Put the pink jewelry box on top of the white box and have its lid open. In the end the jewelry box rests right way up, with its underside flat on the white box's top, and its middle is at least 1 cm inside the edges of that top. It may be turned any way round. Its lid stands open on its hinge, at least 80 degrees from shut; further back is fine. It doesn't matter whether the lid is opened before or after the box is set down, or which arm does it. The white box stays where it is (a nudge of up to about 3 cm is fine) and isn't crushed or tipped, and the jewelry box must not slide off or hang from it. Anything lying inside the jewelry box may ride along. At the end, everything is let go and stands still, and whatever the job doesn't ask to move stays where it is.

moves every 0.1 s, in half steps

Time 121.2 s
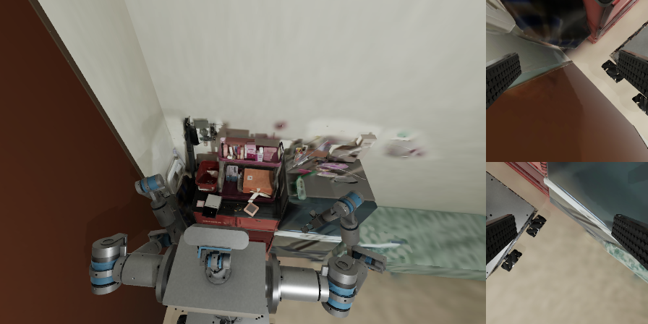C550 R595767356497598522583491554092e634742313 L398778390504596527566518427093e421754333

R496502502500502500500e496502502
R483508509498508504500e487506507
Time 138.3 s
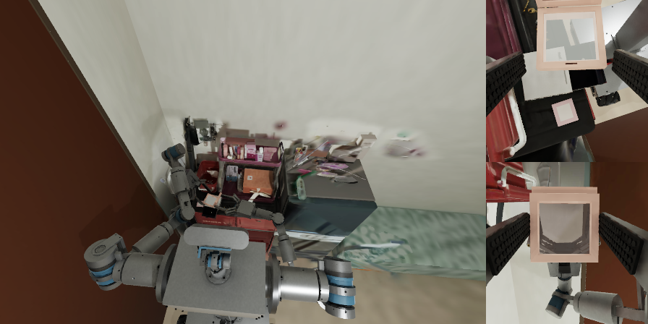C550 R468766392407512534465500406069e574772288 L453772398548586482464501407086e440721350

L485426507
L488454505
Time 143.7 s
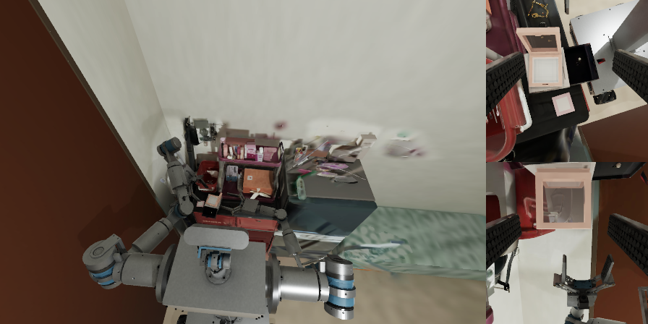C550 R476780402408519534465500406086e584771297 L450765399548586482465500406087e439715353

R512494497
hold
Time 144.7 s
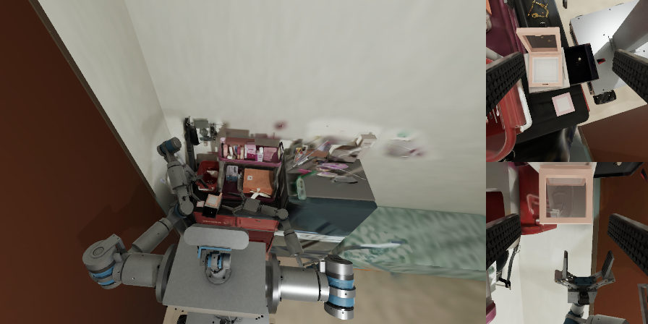C550 R477779401408519534465501406086e584771297 L450765399548586482465500406087e439715353

hold
hold
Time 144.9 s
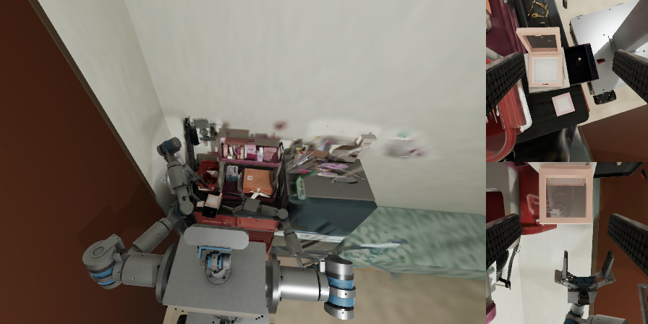C550 R477779401408519534465501406086e584771297 L450765399548586482465500406087e439715353

done
